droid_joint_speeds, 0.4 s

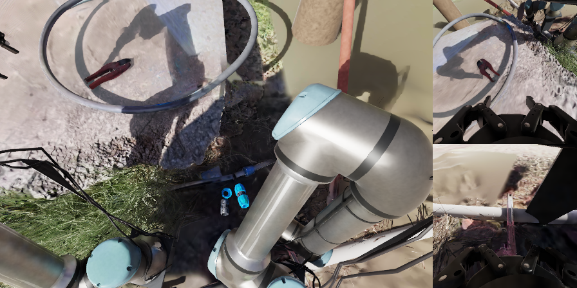R joints 65 -50 158 -182 -112 -53, 177 -267 46, -39 -23 -89, -52 86 0, 82. L joints 131 -62 49 -72 -110 -48, 471 681 561, 14 -32 -94, -99 -2 -14, 88. Camera 100 -105 1033, 39 18 -90, 20 -97 -11

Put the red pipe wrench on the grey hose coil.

[0.00, 0.13, -0.02, -0.11, 0.00, 0.00, 0.06, 0.00, 0.00, 0.00, 0.00, 0.00, 0.00, 0.00]
